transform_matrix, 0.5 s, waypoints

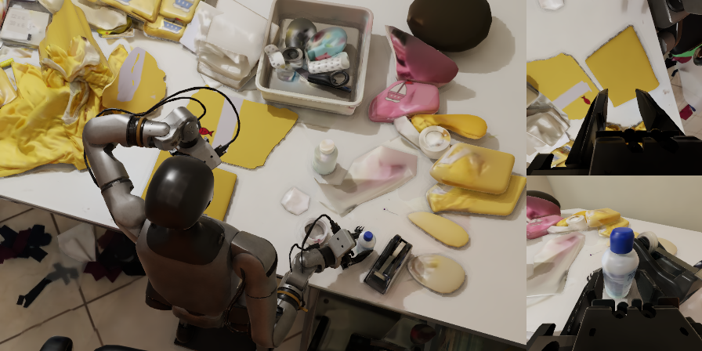R 186 -358 52, 64 -71 -28, -74 -67 1, 43. L 216 78 184, -4 -7 -100, -86 51 -1, 37. Camera -420 -282 1559, 42 13 -90, 29 -96 0
right matrix: 0.193 -0.744 0.640 0.186 -0.207 -0.669 -0.714 -0.358 0.959 0.005 -0.283 0.052; gripper: 0.043
left matrix: -0.513 -0.857 -0.035 0.216 -0.854 0.515 -0.074 0.078 0.082 -0.008 -0.997 0.184; gripper: 0.037

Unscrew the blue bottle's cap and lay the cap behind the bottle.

right matrix: 0.181 -0.741 0.647 0.181 -0.205 -0.672 -0.712 -0.352 0.962 -0.004 -0.273 0.104; gripper: 0.028
left matrix: -0.511 -0.858 -0.057 0.214 -0.855 0.514 -0.071 0.078 0.091 0.013 -0.996 0.182
